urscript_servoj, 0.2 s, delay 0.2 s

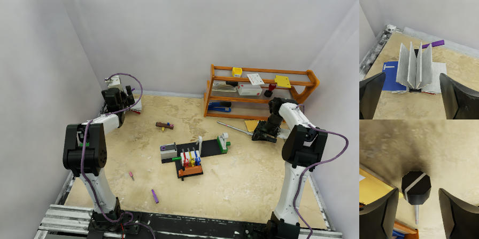R joints -5 139 119 -74 1 105, 465 -332 30, -6 1 -100, -92 40 6, 60. L joints 7 110 69 27 -9 -6, 552 405 161, 93 28 -25, 31 -95 6, 83. Camera -83 53 819, 62 4 -79, 8 -100 2
servoj([-0.0819, 2.4192, 2.0834, -1.2915, 0.0112, 1.8356]) # right
rq_move(81) # right
servoj([0.1155, 1.9221, 1.2062, 0.4712, -0.1517, -0.0975]) # left
rq_move(14) # left

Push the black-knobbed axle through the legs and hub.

servoj([-0.0661, 2.3785, 2.0163, -1.2203, 0.0829, 1.8680]) # right
rq_move(78) # right
rq_move(13) # left
